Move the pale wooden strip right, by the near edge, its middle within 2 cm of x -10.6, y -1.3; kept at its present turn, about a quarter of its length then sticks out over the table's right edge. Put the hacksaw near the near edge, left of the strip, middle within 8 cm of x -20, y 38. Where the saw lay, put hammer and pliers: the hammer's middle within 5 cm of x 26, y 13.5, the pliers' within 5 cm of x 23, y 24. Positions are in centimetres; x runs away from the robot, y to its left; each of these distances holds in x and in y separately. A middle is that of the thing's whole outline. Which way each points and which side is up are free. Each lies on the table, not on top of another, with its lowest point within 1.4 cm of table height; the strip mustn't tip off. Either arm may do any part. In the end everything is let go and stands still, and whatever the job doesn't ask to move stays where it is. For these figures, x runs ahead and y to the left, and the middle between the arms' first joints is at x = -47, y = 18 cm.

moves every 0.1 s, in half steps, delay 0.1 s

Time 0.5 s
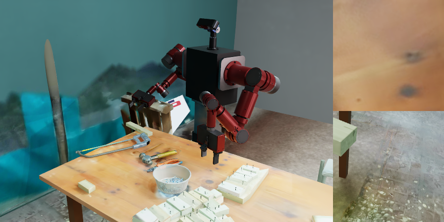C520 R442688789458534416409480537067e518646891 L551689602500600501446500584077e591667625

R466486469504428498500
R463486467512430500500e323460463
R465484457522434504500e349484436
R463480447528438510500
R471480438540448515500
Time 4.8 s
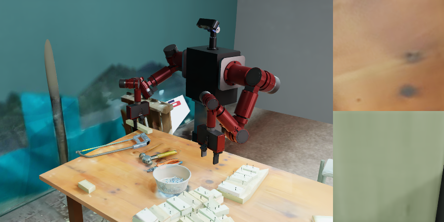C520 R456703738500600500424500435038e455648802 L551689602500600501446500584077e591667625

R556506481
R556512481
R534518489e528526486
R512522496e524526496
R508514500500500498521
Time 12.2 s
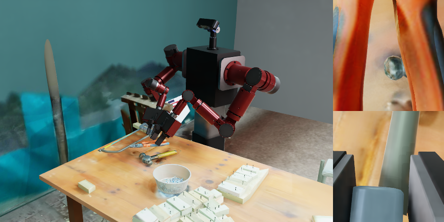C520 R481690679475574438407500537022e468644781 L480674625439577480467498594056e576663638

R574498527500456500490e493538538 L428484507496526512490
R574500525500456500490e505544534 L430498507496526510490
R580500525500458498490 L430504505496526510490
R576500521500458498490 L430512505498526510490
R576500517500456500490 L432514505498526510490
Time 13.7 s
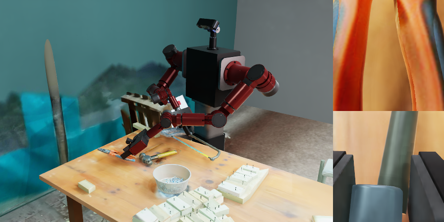C520 R537696688547574452428500430022e478655783 L443697628424564506508500600056e565649634

R504540502 L494526500
R502540502 L494522500
R502532500 L496522502
R502524502 L498520502
R502512502500500498527 L500516500
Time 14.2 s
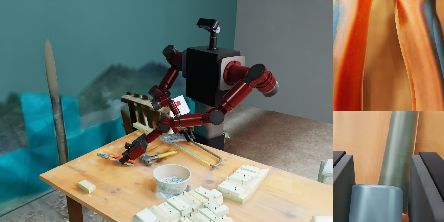C520 R537704688547574452429500430022e481658783 L442702628423564506508500600056e563646636

R500504500500500498527 L500514500
R500502500500500500519 L500508500500502500523
L500502500500502500523
L500500498500500500517
hold
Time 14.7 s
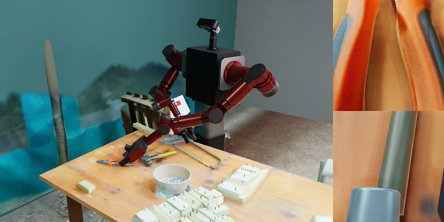C520 R537705688547574452429500430048e481658784 L442704628424564507509500600078e562645636

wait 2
R500472500 L502474498
R500444500 L502446500
R478422520 L524424506500492500500
R455412543502502504500 L548408515500484498500
R427440569504504506500 L588448529502474494480
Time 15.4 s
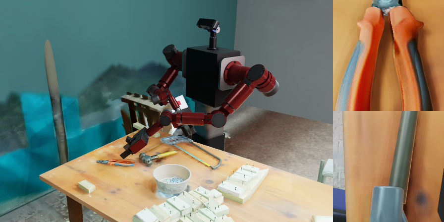C520 R535693692547575453428501430048e476656785 L445691629424565503504500600078e567652636

R411466585504504506500e443508571 L615488540502466492480
R403478592506506506500e449514581 L625506548504464492492
R409478593504506504500 L623506550504464492500
R409478591504506504500 L623506550504464490500
R407480591506506506500 L621504550504466492500
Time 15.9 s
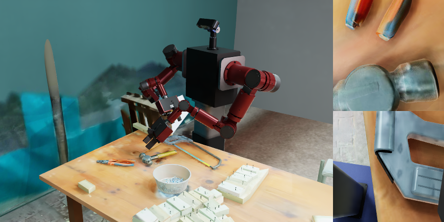C520 R513684715542579455426501433048e462655802 L476686638432571480471500596059e581671649

R425484571504504506500 L593502539504474494500
R445488551502504504500e489504548 L568504531502480494500
R472492526e500508522 L534502517502490498500e513508540
R494498506 L508502508e506504524
hold
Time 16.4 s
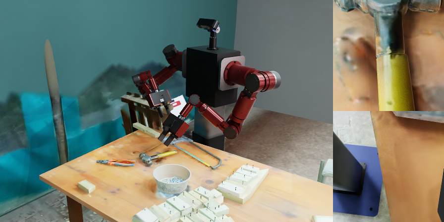C520 R499680728538582456424500435048e456655815 L494687645440574469454500589059e589677662

hold
hold
L516516512502498494500
L534534525504496490500
L539554533506494488500
L541570535508494486500
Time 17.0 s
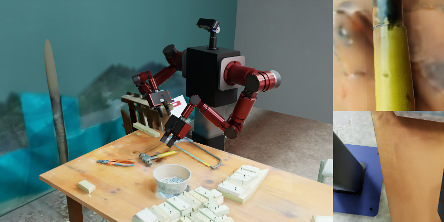C520 R499680728538582456424500435048e456655815 L499692648445577469452500588059e591678665

L526562522504498492500e536512531
L510550508e530510522
L504538502
L502526500
L502514500500500500460
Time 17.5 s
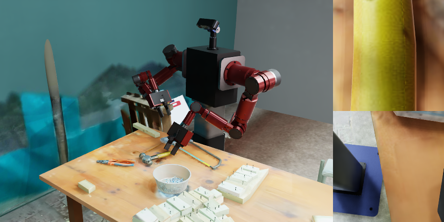C520 R499680728538582456424500435048e456655815 L503705652448580471451500587059e598680670

L502506500500500500460
L502502498500500500460e500498514
L500500498500500500470e500498514
L500500502502498498470
L500500502500500500470
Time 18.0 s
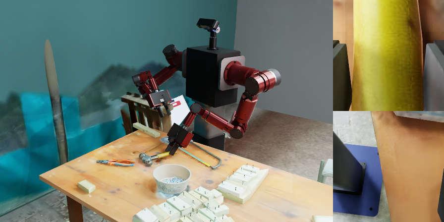C520 R499680728538582456424500435048e456655815 L503706652449581471451500587031e599681671

hold
hold
L500486500
L500474500
L498456500
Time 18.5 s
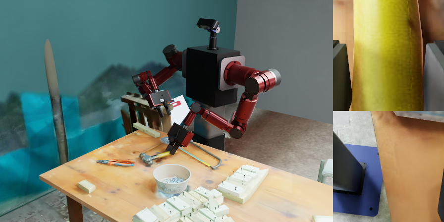C520 R499680728538582456424500435048e456655815 L503704652449581471451501587031e597680672

L498444500
L496446502
L496452502
L496474500
L496490500
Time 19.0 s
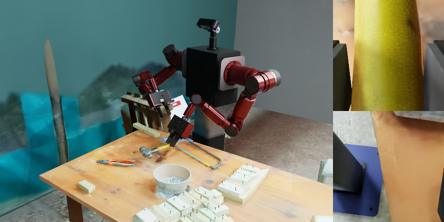C520 R499680728538582456424500435048e456655815 L503693652449581471451501587031e592678673

hold
hold
hold
L474498502500506502490
L448498501500512506490
L418496499498516510490
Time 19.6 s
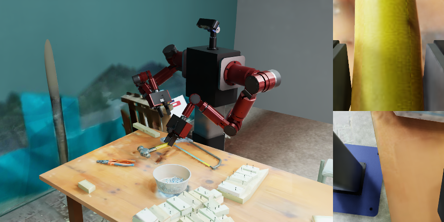C520 R499680728538582456424500435048e456655815 L499692652447580473454499589031e590676672

L398494500496522510490
L392494498494524512490
L390494498496524514490e453472439
L390498498496524512490e449466435
L390498492494522512490
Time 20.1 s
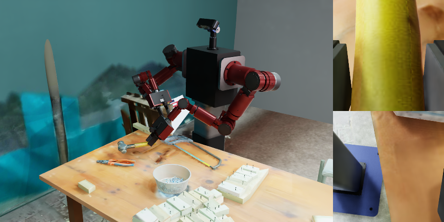C520 R499680728538582456424500435048e456655815 L472692654433573484474497597030e579670662

L390498496494524512490
L390498498496524512490
L406510497496518510490
L422520495496514508490
L448530497498508504490e462450483
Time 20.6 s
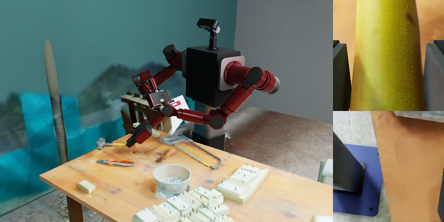C520 R499680728538582456424500435048e456655815 L445694654424565496494500600030e566658653

L470530498e472462492
L482532496
L484530500
L488524502
L492518502
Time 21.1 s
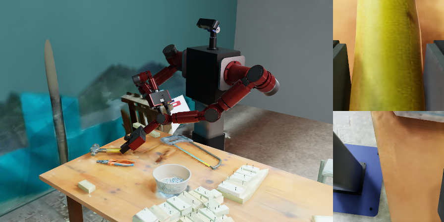C520 R499680728538582456424500435048e456655815 L437703654423564497497500600031e560649652

L498510500500500500524
L500502500500500500524
L500500500500500500518
Le498496492
Le498496492
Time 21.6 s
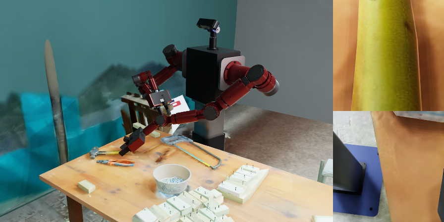C520 R499680728538582456424500435048e456655815 L437704654423564497497500600054e558647653

hold
hold
hold
hold
L508472500
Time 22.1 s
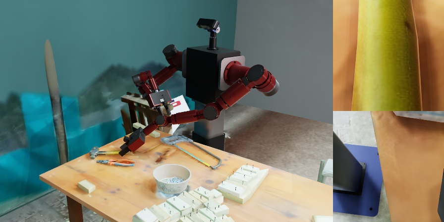C520 R499680728538582456424500435048e456655815 L437705654423564497497500600054e559647652

L516444500
L538418503
L556398503
L550416503
L540438503
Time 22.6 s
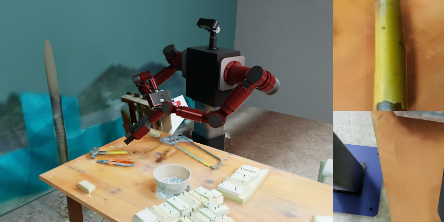C520 R499680728538582456424500435048e456655815 L445685654423564497496500600054e565655647

L520470502
L504494502
hold
hold
hold
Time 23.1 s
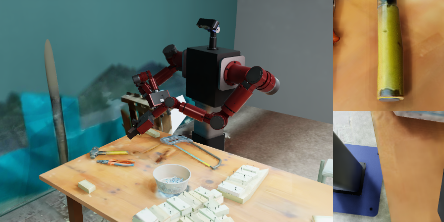C520 R499680728538582456424500435048e456655815 L449679654423564497496500600054e567657645

hold
hold
hold
hold
hold
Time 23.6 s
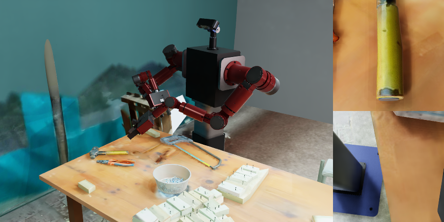C520 R499680728538581456424500435048e456655815 L449679654423564497497500600054e567657645

hold
hold
hold
hold
hold
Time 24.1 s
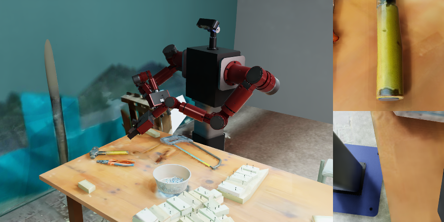C520 R499680728538581456424500435048e456655815 L449679654423564497497500600054e567657645

done
